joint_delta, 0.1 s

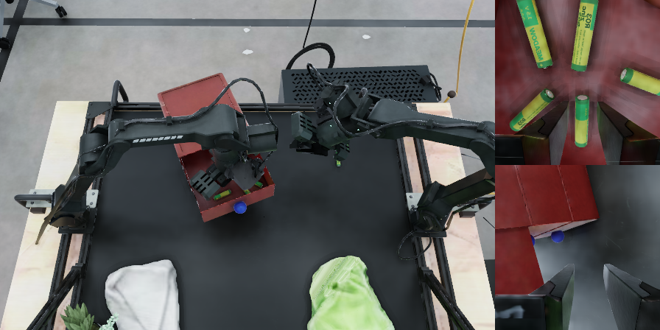R joints -32 80 54 -24 -21 65, 143 -117 168, 1 70 -72, 1 -72 -70, 22. L joints 9 123 119 -85 -2 52, 71 49 163, 3 -1 -100, -73 68 -3, 21. Camera -309 -5 1037, 42 1 -91, 1 -100 -1

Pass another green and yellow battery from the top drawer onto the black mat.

R506492485547486524501 L501501498502500501479
